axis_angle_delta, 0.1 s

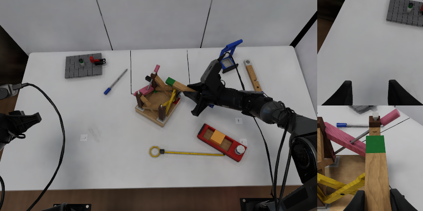R 385 -95 158, 48 72 -50, 83 -56 0, 22. L 240 378 312, 66 20 -72, 29 -96 0, 32. Camera 1 4 861, 43 1 -90, -3 -100 -2

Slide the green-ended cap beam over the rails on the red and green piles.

right position: 0.6 0.7 0.0; rotation: -0.03 0.24 -0.97 0.8; gripper: 0.0
left position: 0.0 0.0 0.0; gripper: 3.3
